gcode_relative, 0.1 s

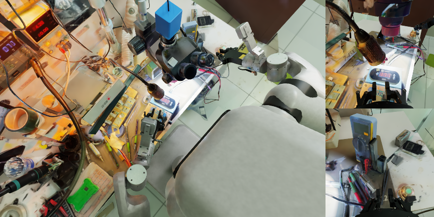R 239 -457 99, 79 -12 -59, -15 -99 0, 17. L 272 -62 119, 42 -83 -37, -89 -46 1, 19. Camera 141 53 824, 17 -20 -96, -76 -65 0

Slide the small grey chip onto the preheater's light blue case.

T1 G91 G1 X0.0 Y0.0 Z0.0 A0.0 B0.0 C0.0 S17.4
T2 G91 G1 X-4.2 Y16.4 Z7.4 A-1.3 B-0.4 C-3.1 S19.4
